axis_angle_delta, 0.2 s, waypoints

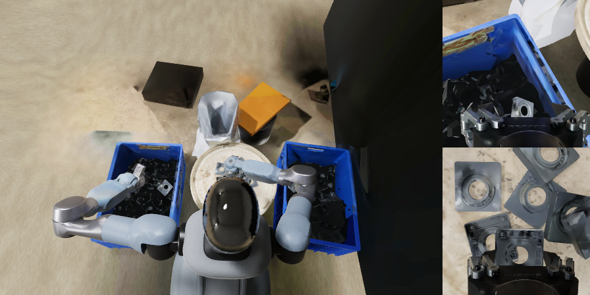R 406 -36 32, 0 1 -100, -16 -99 -1, 76. L 428 414 68, 45 -21 -87, -42 -91 0, 96. Camera -129 30 1471, 48 0 -87, 3 -100 2

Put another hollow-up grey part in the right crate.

right position: 0.0 -0.1 2.8; gripper: 3.5
left position: 0.0 0.0 0.0; rotation: 0.60 -0.54 0.59 0.1; gripper: 9.7
